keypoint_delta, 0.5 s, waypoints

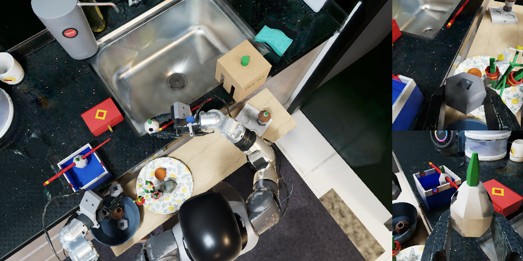R -122 911 302, -99 10 -6, -6 0 100, 38. L -236 974 126, 53 41 75, 82 -1 -57, 36. Camera 1070, 0 95 30, 100 0 0

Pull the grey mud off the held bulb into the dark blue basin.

R566538501508500648531500569 L500562443447574471507573432
